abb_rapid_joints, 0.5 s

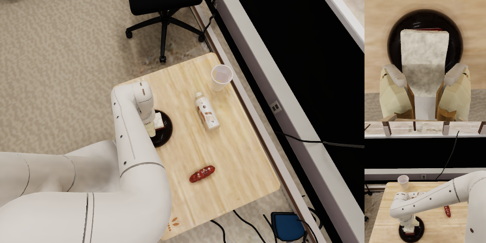R joints 4 31 65 111 -33 63 -90, 380 87 115, -1 0 -100, -7 -100 0, 96. Camera 443 -161 911, 10 24 -97, 93 -38 0
MoveAbsJ [4.2,30.9,65.3,111.3,-32.9,63.3,-89.7], vmax, fine, tool0;
g_MoveTo 96.1;

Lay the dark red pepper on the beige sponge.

MoveAbsJ [-6.5,26.7,60.4,105.8,-28.0,66.3,-112.3], vmax, fine, tool0;
g_MoveTo 89.8;
